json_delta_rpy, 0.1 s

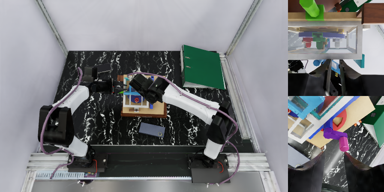R 282 -41 207, 62 -2 -78, 56 -69 46, 36. L 345 125 181, 37 -73 -58, 82 -3 57, 16. Camera -178 10 968, 51 1 -86, 0 -100 -1

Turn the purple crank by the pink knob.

{"right": {"position": {"x": 2.1, "y": -1.2, "z": 0.4}, "rotation": {"roll": -1.3, "pitch": 0.6, "yaw": 1.6}}}
